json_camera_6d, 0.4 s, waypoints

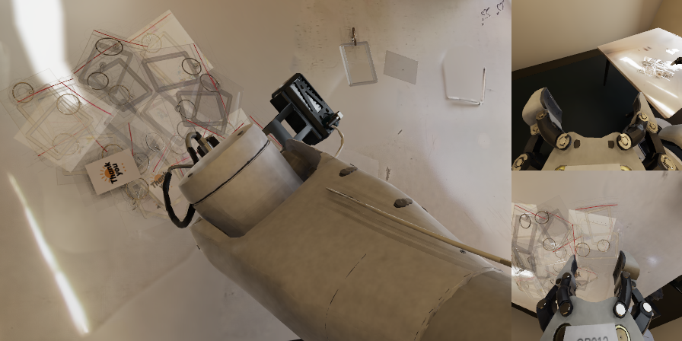R -25 6 710, -9 -8 99, 65 75 12, 69. L -547 16 227, 23 -81 54, 88 41 24, 126. Camera 708, 35 -19 -92
{"right": {"position": [-0.025, 0.006, 0.710], "rotation": [0.753, -0.658, 0.015, 0.651, 0.749, 0.122], "gripper": 0.069}, "left": {"position": [-0.547, 0.016, 0.227], "rotation": [0.415, -0.416, -0.809, 0.880, 0.410, 0.240], "gripper": 0.126}}

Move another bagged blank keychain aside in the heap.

{"right": {"position": [-0.024, 0.011, 0.728], "rotation": [0.712, -0.699, -0.065, 0.701, 0.703, 0.124], "gripper": 0.084}, "left": {"position": [-0.547, 0.016, 0.227], "rotation": [0.415, -0.416, -0.809, 0.880, 0.410, 0.240], "gripper": 0.126}}
